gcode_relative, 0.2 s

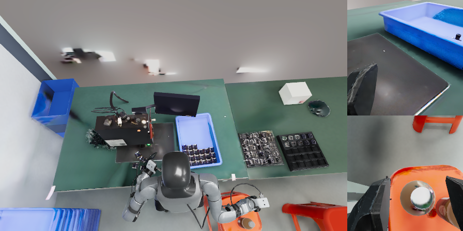R -97 -476 -17, 4 -67 -74, -100 -6 0, 51. L 188 94 89, 77 -63 -11, -64 -77 1, 79. Camera -112 22 1204, 47 -2 -88, -5 -100 -1

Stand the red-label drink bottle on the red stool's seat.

M2
